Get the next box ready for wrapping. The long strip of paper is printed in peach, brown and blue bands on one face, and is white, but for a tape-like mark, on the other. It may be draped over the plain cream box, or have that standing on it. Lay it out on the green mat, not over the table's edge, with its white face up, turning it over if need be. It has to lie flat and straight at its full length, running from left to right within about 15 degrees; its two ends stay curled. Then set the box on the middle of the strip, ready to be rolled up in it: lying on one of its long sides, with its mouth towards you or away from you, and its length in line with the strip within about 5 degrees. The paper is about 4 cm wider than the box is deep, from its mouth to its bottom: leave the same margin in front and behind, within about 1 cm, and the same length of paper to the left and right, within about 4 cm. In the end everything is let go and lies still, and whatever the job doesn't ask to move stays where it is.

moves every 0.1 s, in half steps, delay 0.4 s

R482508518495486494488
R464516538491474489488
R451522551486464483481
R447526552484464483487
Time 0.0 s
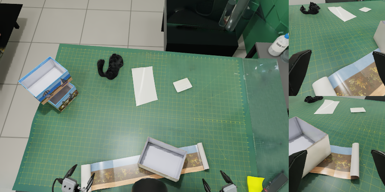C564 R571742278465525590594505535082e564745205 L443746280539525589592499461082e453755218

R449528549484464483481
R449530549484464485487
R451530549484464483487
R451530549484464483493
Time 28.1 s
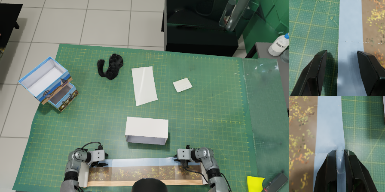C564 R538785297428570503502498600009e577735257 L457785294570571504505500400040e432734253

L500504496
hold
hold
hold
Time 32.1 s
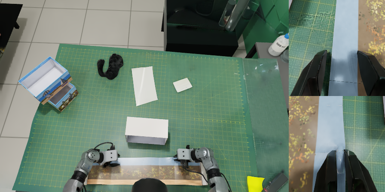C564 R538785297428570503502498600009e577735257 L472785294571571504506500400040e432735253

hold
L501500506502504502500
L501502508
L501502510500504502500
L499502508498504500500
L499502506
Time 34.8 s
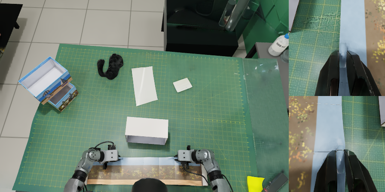C564 R539784298429569512503486599009e580734253 L472785297570570512503514401009e432735253

R499460512548500499491 L504456516548502499491
R499468510534500501491 L501466514534502501491
R499468508532500501491 L501466512532502501491
R501466508534500499491 L499464512534502501491
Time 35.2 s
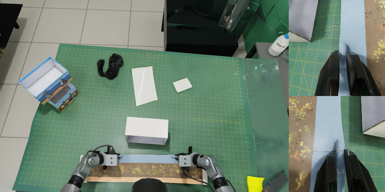C564 R539780299429564529503462592009e583732247 L472781299570566528502537407009e429732248

R500470504532498499491 L501468508530502501491e496498480
R501468506536500498491e503502474 L501468510536502502491e498504478
R503466506540500498491 L499464512542500502491
R500472504532500499491 L499472508532502501491
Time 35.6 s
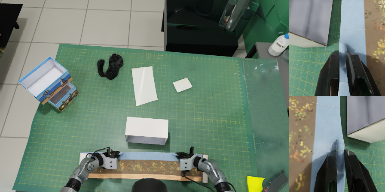C564 R539775301430557543504443582009e585731242 L473776301571558541502556417009e428729245

R501470506534500499491 L499470510532500501491
R503470506538502498491 L501468510536500500491
R502466502544500498491 L499466506544500500491
R502464502548500497491 L501464506548502499491
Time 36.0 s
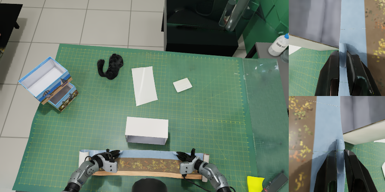C564 R540771302430546554504426567009e586730237 L473771303571548552500573432009e428729241

R502466500548500497491 L499466506548502501491
R500468498548500497491 L499468506548502501491
R500470498548500497491 L498472502546500501491
R502472496548500497491 L496476500546500499491
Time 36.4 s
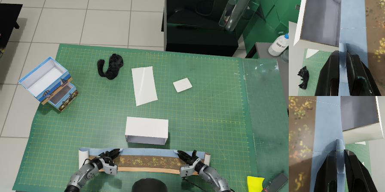C564 R540767303431535563504414551009e586731234 L473767305571536560501585448009e428730239

R499476494548500497491 L496478500546500499491e517536484
R501480494546502495491 L498480498546502501491
R503486494546502495491 L500484498546502501491
R503490494546502495491e479534490 L500486498546502501491
